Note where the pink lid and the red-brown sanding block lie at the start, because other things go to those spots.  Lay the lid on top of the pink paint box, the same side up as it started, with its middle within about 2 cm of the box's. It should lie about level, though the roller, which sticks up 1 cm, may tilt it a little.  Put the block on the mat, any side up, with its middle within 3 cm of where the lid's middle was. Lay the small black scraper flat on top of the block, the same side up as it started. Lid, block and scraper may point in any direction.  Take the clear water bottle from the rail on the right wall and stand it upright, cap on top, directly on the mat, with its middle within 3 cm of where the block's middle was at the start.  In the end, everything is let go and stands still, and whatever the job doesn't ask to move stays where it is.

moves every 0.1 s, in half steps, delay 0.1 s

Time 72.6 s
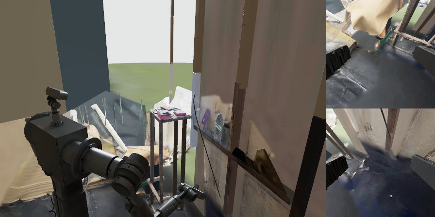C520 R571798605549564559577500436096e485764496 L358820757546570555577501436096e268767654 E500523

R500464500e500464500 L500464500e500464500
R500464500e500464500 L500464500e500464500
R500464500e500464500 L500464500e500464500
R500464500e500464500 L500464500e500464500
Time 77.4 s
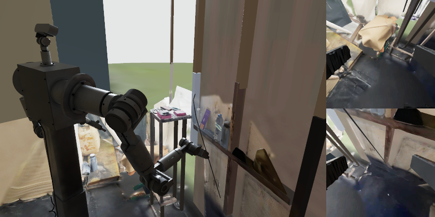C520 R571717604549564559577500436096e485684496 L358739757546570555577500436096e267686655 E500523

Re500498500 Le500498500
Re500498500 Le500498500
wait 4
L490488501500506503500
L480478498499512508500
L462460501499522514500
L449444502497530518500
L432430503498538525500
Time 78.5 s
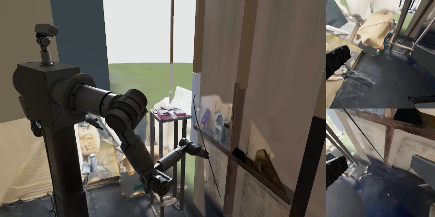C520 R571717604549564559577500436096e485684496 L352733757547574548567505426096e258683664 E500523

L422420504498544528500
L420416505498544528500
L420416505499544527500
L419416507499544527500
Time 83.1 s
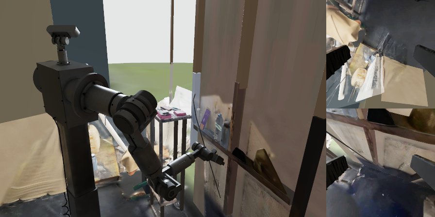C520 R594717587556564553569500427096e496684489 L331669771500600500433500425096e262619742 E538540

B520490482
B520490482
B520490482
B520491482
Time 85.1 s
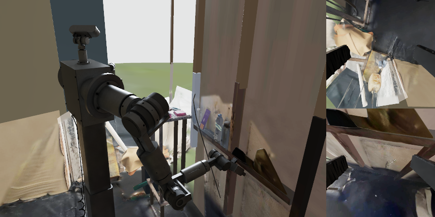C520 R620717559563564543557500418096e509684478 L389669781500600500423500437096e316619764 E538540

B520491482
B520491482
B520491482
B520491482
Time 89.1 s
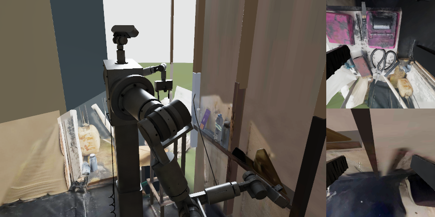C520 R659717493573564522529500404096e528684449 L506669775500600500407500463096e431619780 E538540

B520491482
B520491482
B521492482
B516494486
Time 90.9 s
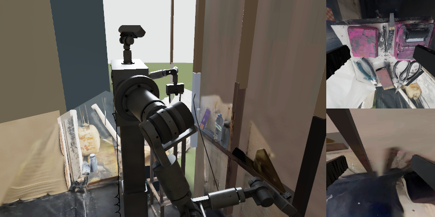C520 R663717480574564518524500403096e530684443 L532679776500600500405500468096e455624777 E538540

L546572537
L541562531
L528544521
L519528513
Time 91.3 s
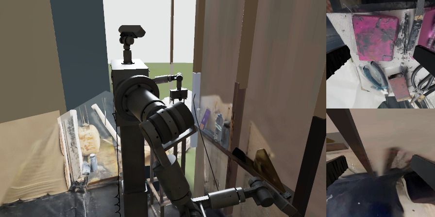C520 R663717480574564518524500403096e530684443 L541694784500600501405500469096e463632773 E538540

L511512507
hold
hold
hold
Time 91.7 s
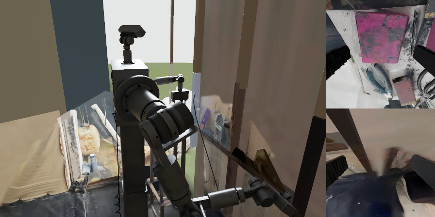C520 R663717480574564518524500403096e530684443 L543696785500600500405500469096e465633772 E538540

L498512501501504502500
L498524501
L499534498498504501500
L499542498
L500534500
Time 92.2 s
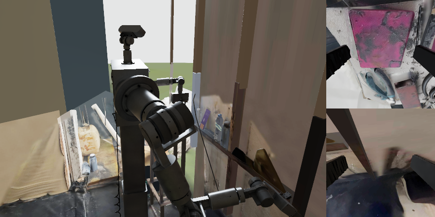C520 R663717480574564518524500403096e530684443 L543702786499600500404500472096e465635771 E538540

L497524500
L497512500500500500460
L500502500500500500460
L500498500500500500460
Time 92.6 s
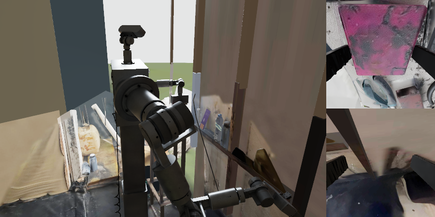C520 R663717480574564518524500403096e530684443 L543706785499600500404499472092e465636771 E538540

L500500500500500500460
L500500500500500500460
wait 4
L500482500
L500466500
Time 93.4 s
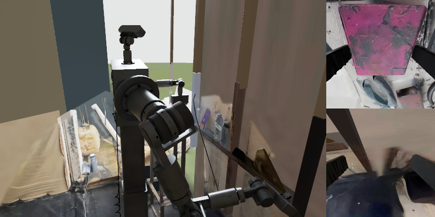C520 R663717480574564518524500403096e530684443 L543706785499600500404499472092e465636771 E538540

L500438500
L496414498
L457428486
L419450473502498499490
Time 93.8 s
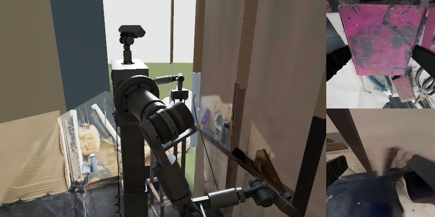C520 R663717479574564518524500403096e530684443 L541692784499600500404499472092e463631773 E538540

L394478468501496502490
L385496465
L381502466
L383504464501498502490
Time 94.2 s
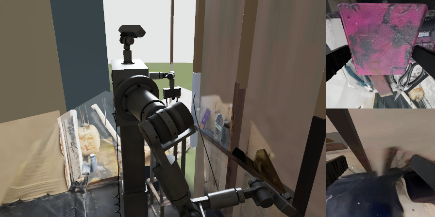C520 R663717479574564518523500403096e529684443 L521687776501600500404501471092e441620779 E538540

L419524474
L452544482
L478536492
L493524498
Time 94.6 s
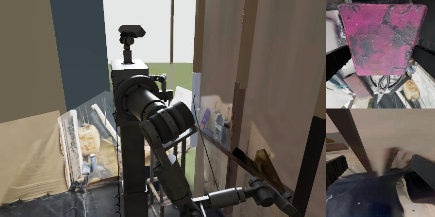C520 R663717480574564518524500403096e530684444 L504693772500600501405500469092e425626774 E538540

L499510498
hold
hold
hold
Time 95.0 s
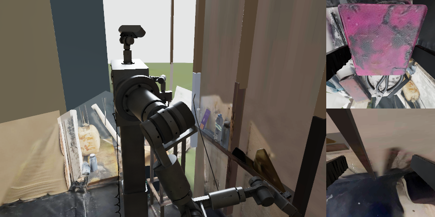C520 R664717481574564519524500403096e531684444 L503695772500600501405500469092e423627773 E538540

L500500500500498500514
L500500500500498500505
hold
hold
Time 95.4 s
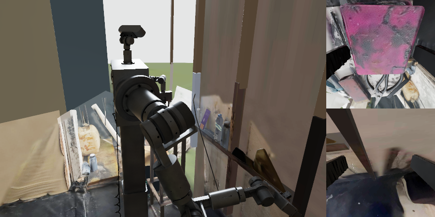C520 R664717481574564519524500403096e531684444 L503695772500600501405500468096e423627773 E538540

hold
hold
L500484500
L500470500
L503468529500494500470
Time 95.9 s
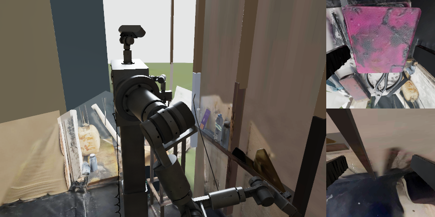C520 R664717481574564519524500403096e531684444 L503693772500600500405500468096e424626774 E538540

L504468556500488500470
L505482586500482500493
L507498607500478500500
L508502612500476500500
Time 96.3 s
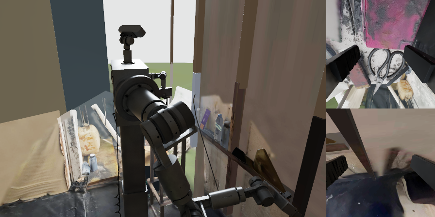C520 R664717481574564519524500403096e531684444 L504689786499600500409500458066e426623776 E538540

L508500612500474500500
L508500612500476500500
L508500612502476499500
L505510596502478499500
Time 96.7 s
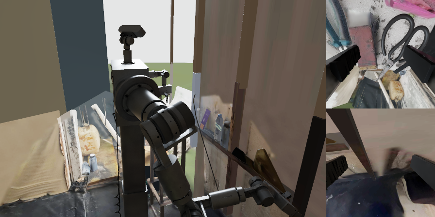C520 R664717481574564519524500403096e531684444 L505690811500600500419500442066e432617779 E538540

L504522579500482500500
L504526546501490502500
L503524520
L501516504
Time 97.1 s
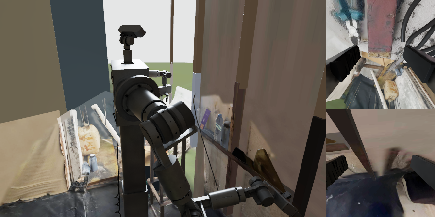C520 R663717481574564519524500403096e531684444 L506695824499600501426500433066e439612781 E538540

L500502500
hold
hold
L503512497499506498500
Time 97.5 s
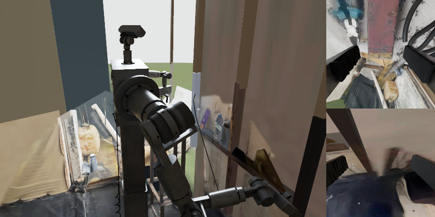C520 R663717481574564519524500403096e531684444 L506696825499600501426500433066e439613781 E538540

L506526495499510498500
L506540495500508500500
L505548496500506500500
L502538496
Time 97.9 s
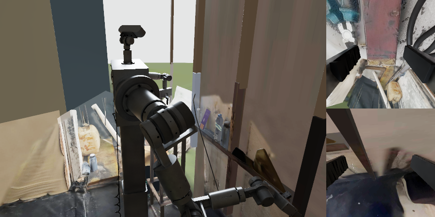C520 R663717481574564519524500403096e531684444 L507703824500600500422500438066e440617780 E538540

L500526497
L500512500500500500460
L500502500500500500460
L500498500500500500460
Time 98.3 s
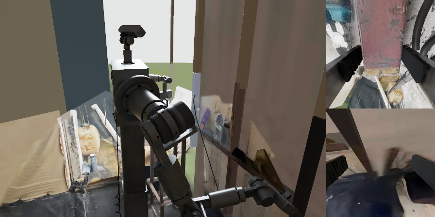C520 R663717481574564519524500403096e531684444 L507707824500600500422500438055e441620779 E538540

L500498500500500500460
L500500500500500500460
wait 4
L500484500
L500470500
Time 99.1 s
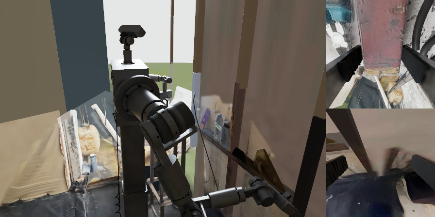C520 R663717481574564519524500403096e531684444 L507707823500600500421500438055e441619779 E538540

L508450494
L512432486
L536452456500502500490
L561480425500504500490
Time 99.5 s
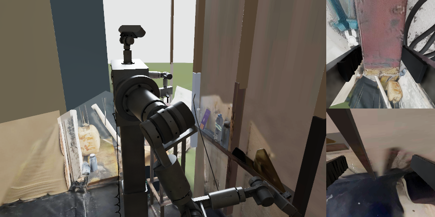C520 R664717481574564519524500403096e531684444 L510697820499600500421500438055e441616780 E538540

L570492415500506500490
L570498415
L573498416500504497490
L574498413
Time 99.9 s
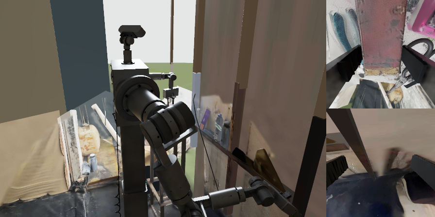C520 R664717481574564519524500403096e531684444 L524695802499600500420499440055e448622778 E538540

L564516423500504500490
L557534434
L531546462
L508550488
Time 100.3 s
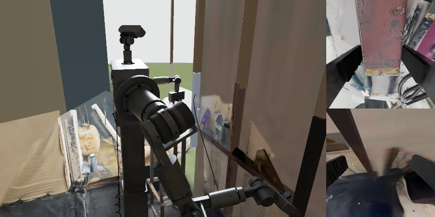C520 R663717480574564519524500403096e531684444 L536700788499600501418500442055e458632774 E538540

L499538498
L499524498
L499510498
hold
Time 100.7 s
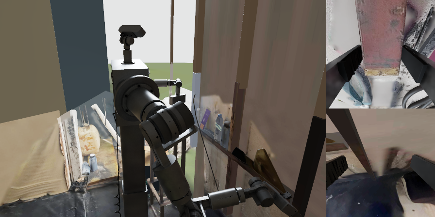C520 R663717480574564518524500403096e530684443 L538707786499600500418500443055e459635772 E538540

hold
hold
L500500500500502500516
L500500500500502500516
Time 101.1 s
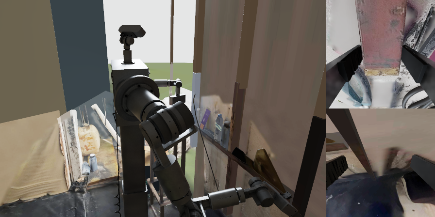C520 R663717480574564518524500403096e530684443 L538707786499600500418500443057e459635772 E538540

L500498500500500500511
hold
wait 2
L500484500
L500466500
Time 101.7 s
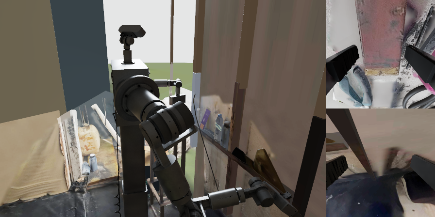C520 R663717480574564518524500403096e530684443 L538707786499600500418500443070e459634772 E538540

L497440487499504498460
L493422475499508498460
L478448438502518499486
L465478400502528499500
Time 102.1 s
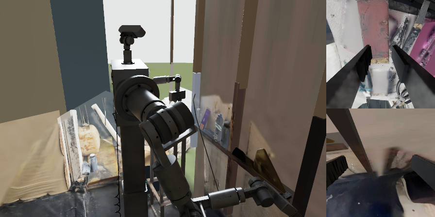C520 R663717479574564518524500403096e530684443 L536695781500600500415500448030e457631774 E538540

L459494399500528500500
L463496411500526500500
L474498436500518503500
L483498460500512503500
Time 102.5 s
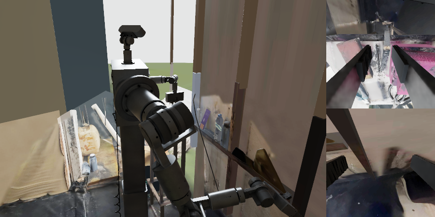C520 R663717479574564518524500403096e530684443 L529693761500600500406500465030e451629776 E538540

L494498479
L498500494
hold
hold
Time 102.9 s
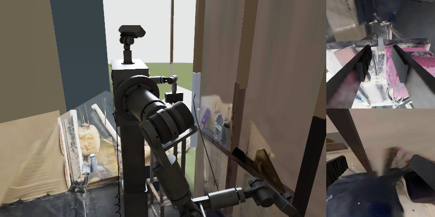C520 R663717479574564518524500403096e530684443 L528692757499600500405499469030e451629775 E538540

hold
L500512500
L500526500
L497548500
L496564498
L496562498
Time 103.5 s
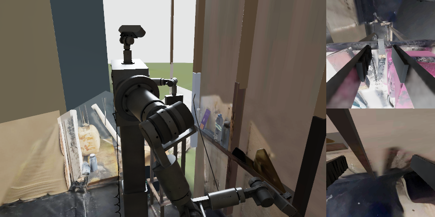C520 R663717479574564518524500403096e530684443 L528700757500600500405500469030e450631774 E538540

L497554500
L497538500
L499526498
L500512500500500500470
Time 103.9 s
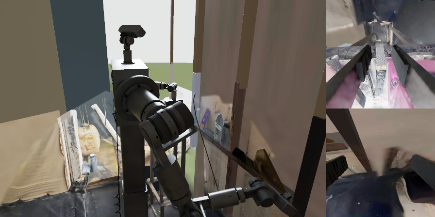C520 R663717479574564518524500403096e530684443 L527710757499600500405499469030e449635772 E538540

L500502500499500498470
L500500500500500500488
L500500500500500500488
L500498500500500500488
